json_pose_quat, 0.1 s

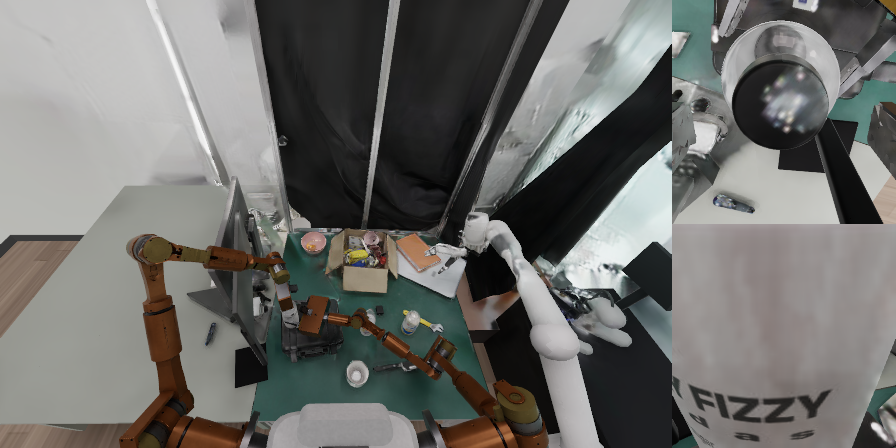R 443 198 233, 25 95 -20, 97 -26 0, 84. L 444 209 337, 0 -1 -100, -94 -33 1, 61. Camera -59 18 1329, 68 -1 -74, 0 -100 0
{"right": {"position": [0.443, 0.198, 0.233], "rotation": [0.385, -0.614, -0.472, -0.501], "gripper": 0.084}, "left": {"position": [0.444, 0.209, 0.337], "rotation": [0.005, 0.816, -0.578, 0.002], "gripper": 0.061}}

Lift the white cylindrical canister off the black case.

{"right": {"position": [0.443, 0.200, 0.233], "rotation": [0.387, -0.612, -0.474, -0.501]}, "left": {"position": [0.444, 0.209, 0.336], "rotation": [0.002, 0.818, -0.575, -0.001], "gripper": 0.060}}
